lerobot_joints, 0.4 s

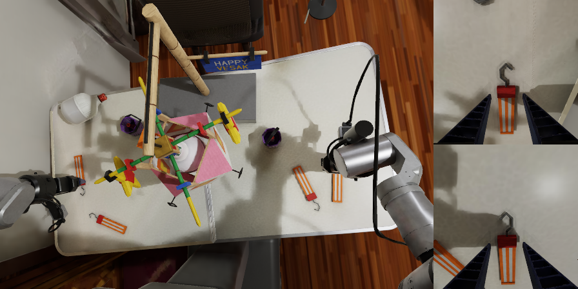R joints -39 -67 60 -76 -77 59 -69, 305 -422 28, -1 -2 -100, -5 -100 2, 51. L joints -5 76 -30 -89 -111 -53 66, 248 493 43, 0 5 -100, -21 98 5, 50. Camera 284 -201 903, 11 19 -98, 0 -98 -19
{"right_j1.pos": -38.7, "right_j2.pos": -67.3, "right_j3.pos": 59.6, "right_j4.pos": -76.0, "right_j5.pos": -76.9, "right_j6.pos": 59.3, "right_j7.pos": -68.9, "right_grip.pos": 49, "left_j1.pos": -4.6, "left_j2.pos": 75.6, "left_j3.pos": -30.5, "left_j4.pos": -88.9, "left_j5.pos": -110.7, "left_j6.pos": -53.0, "left_j7.pos": 66.1, "left_grip.pos": 49}

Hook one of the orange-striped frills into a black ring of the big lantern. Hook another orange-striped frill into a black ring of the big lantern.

{"right_j1.pos": -38.5, "right_j2.pos": -66.2, "right_j3.pos": 59.9, "right_j4.pos": -74.3, "right_j5.pos": -76.7, "right_j6.pos": 58.6, "right_j7.pos": -69.7, "right_grip.pos": 10, "left_j1.pos": -5.1, "left_j2.pos": 74.3, "left_j3.pos": -31.0, "left_j4.pos": -87.4, "left_j5.pos": -111.4, "left_j6.pos": -52.6, "left_j7.pos": 67.1, "left_grip.pos": 10}
